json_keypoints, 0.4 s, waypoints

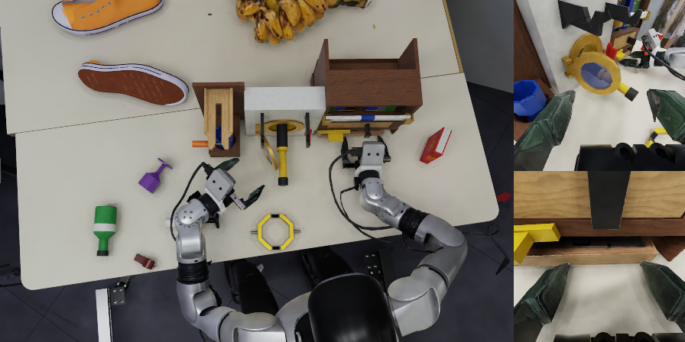R 376 -207 13, 90 -18 -40, -19 -98 1, 80. L 330 94 119, 45 -85 -28, -86 -50 12, 82. Camera 140 118 1106, 19 -4 -98, -21 -98 0
{"right": {"points": [268.2, -185.6, 61.0, 385.9, -157.8, 13.1, 366.6, -256.3, 13.6]}, "left": {"points": [275.9, 195.6, 152.1, 286.6, 68.5, 125.1, 374.0, 119.3, 112.7]}}

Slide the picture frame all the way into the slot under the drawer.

{"right": {"points": [279.0, -187.7, 56.5, 399.1, -159.6, 15.0, 380.2, -258.8, 15.9]}}
